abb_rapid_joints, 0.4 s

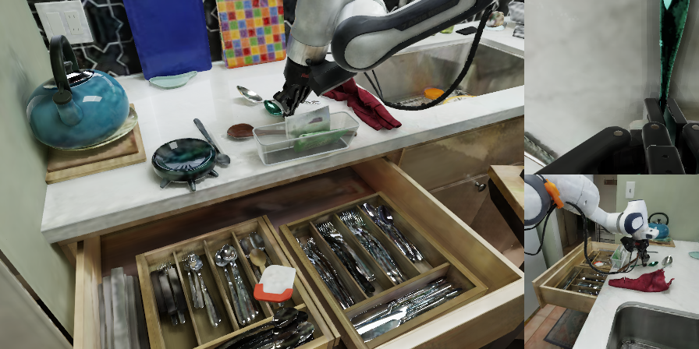R joints -11 42 0 -73 -10 129 34, 781 -184 16, 18 -18 -97, 66 75 -2, 4. Camera 777 587 442, 8 -77 -63, -100 -9 -1
MoveAbsJ [-10.9,42.4,-0.5,-73.4,-10.0,129.3,34.4], vmax, fine, tool0;
g_MoveTo 4.4;

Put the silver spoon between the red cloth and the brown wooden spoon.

MoveAbsJ [-11.3,42.5,-0.2,-73.9,-9.1,130.5,34.0], vmax, fine, tool0;
g_MoveTo 0.2;
